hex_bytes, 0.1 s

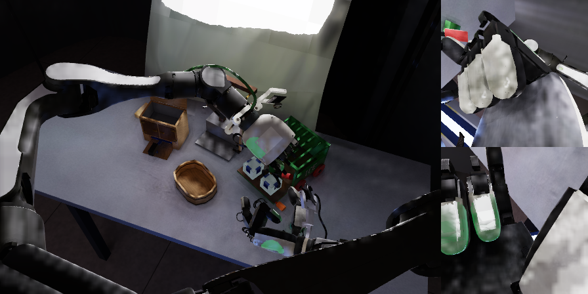R 105 753 466, -11 27 96, 99 -9 14, 89, tips 27 131 78, 29 18 88, 26 77 6, 42 73 -5, 58 70 -17. L 122 719 552, 8 100 6, 66 -1 -75, 25, tips 19 -93 72, 21 -47 86, 10 -74 11, 26 -74 1, 43 -74 -10. Camera 880, 0 77 63, 100 0 0

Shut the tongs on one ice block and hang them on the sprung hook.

83473F7B48E588078C0018008008008008008008008008008008008008008008007F080C7918227ED7FEFEE800800800800800800800800800800800800800800800
